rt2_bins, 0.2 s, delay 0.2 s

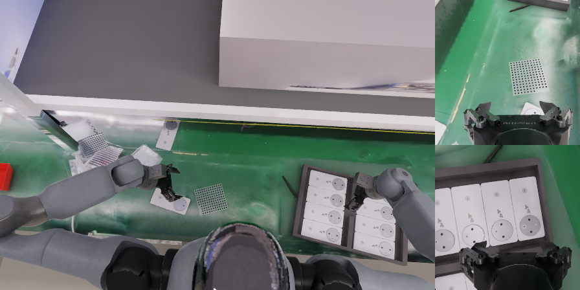R 327 -478 76, 12 9 -99, 94 -34 8, 102. L 308 190 131, 14 -46 -88, -98 -21 -4, 94. Camera 15 35 1279, 38 2 -92, 6 -100 1

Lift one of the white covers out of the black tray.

0 129 125 126 124 131 133 0 128 125 126 130 130 123 19
